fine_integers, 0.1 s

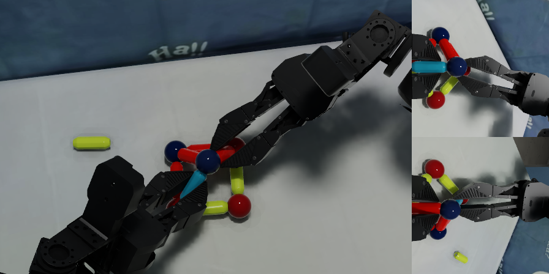R 424 -70 50, -19 79 -58, 91 37 21, 18. L 389 -13 47, 45 -65 -61, -81 -58 1, 18. Camera 147 34 761, 39 -11 -91, -27 -96 0
42369,-6966,5035,-11993,-20069,-8561,1799,38946,-1299,4703,22307,-11335,10821,1762

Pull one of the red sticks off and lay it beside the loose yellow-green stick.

42584,-7320,4889,-11202,-18711,-9369,0,38957,-1291,4708,22301,-11349,10822,0
